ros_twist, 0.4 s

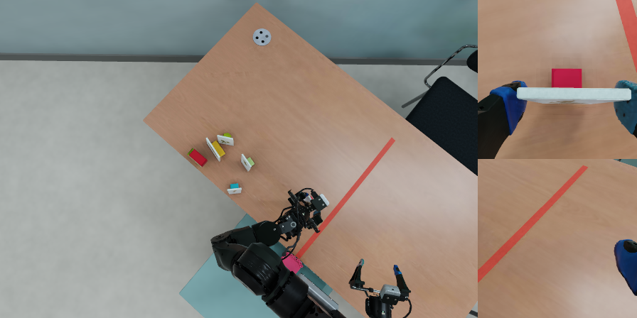R 229 -164 225, 83 47 -30, 50 -86 4, 95. L 263 97 111, 62 -16 -76, -26 -97 0, 56. Camera 66 272 1277, 13 11 -99, 65 -76 0

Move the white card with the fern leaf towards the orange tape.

right_twist: {linear: {x: 0.000, y: 0.000, z: 0.000}, angular: {x: 0.00, y: 0.00, z: 0.00}}
right_gripper: {position: 0.095}
left_twist: {linear: {x: -0.007, y: -0.048, z: -0.015}, angular: {x: 0.01, y: 0.00, z: 0.01}}
left_gripper: {position: 0.016}
